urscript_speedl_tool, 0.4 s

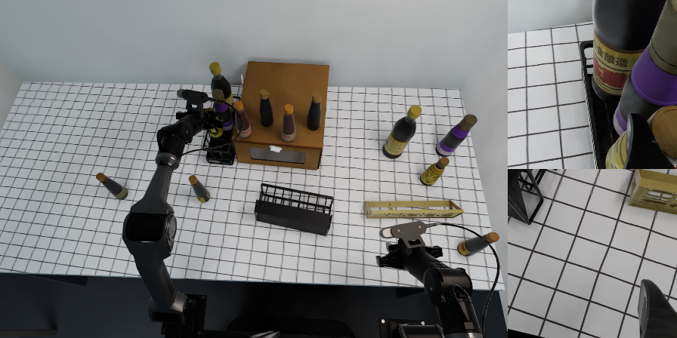R 275 851 182, -9 86 51, 99 1 16, 24. L -218 823 598, 20 64 74, 96 1 -28, 25. Camera 1029, -9 90 43, 100 10 0

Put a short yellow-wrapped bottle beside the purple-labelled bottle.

speedl(in_tool([0.000, 0.000, 0.000, 0.00, 0.00, 0.00]), a=5) # right
rq_move(194) # right
speedl(in_tool([-0.020, -0.003, 0.021, 0.00, 0.00, 0.00]), a=5) # left
rq_move(255) # left
